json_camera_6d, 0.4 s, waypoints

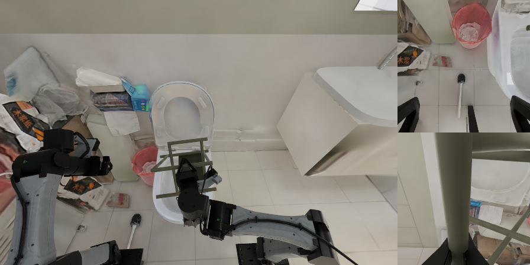R -48 104 553, -19 -71 68, 5 68 73, 8. L -397 134 614, -4 25 97, 100 -3 5, 98. Camera 1250, 1 -67 -74
{"right": {"position": [-0.048, 0.104, 0.553], "rotation": [0.980, -0.175, 0.093, 0.052, 0.682, 0.730], "gripper": 0.008}, "left": {"position": [-0.397, 0.134, 0.614], "rotation": [-0.036, -0.969, 0.246, 0.999, -0.025, 0.048], "gripper": 0.098}}

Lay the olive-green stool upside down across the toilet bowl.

{"right": {"position": [-0.051, 0.100, 0.548], "rotation": [0.978, -0.155, 0.141, 0.001, 0.679, 0.734], "gripper": 0.000}, "left": {"position": [-0.397, 0.134, 0.614], "rotation": [-0.036, -0.969, 0.246, 0.999, -0.025, 0.048], "gripper": 0.098}}
